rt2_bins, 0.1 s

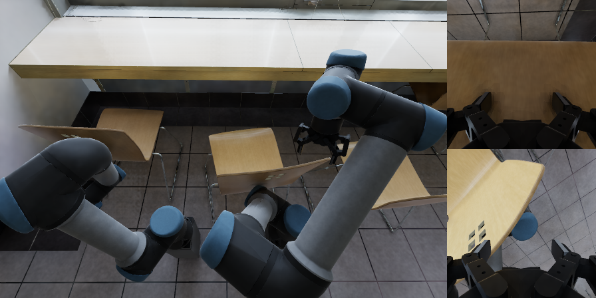R 133 -249 154, -31 -5 -95, -51 -83 21, 85. L 327 643 -166, 86 -5 -50, 5 100 -1, 85. Camera -192 48 684, 55 -1 -83, 0 -100 1

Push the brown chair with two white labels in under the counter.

0 128 128 128 128 128 128 0 138 128 129 128 128 129 0
